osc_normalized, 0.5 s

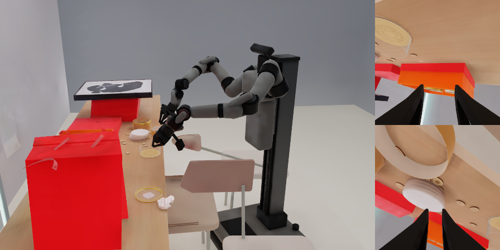R 464 -285 95, 55 -17 -81, -21 92 -34, 15. L 599 94 132, 44 -51 -74, 62 77 -16, 35. Camera 992 1643 804, -32 -88 -34, -94 34 0

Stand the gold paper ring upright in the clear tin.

[-0.035, -0.138, -0.027, 0.121, 0.071, -0.165, 0.63, 0.000, 0.000, 0.000, 0.000, 0.000, 0.000, 0.20]
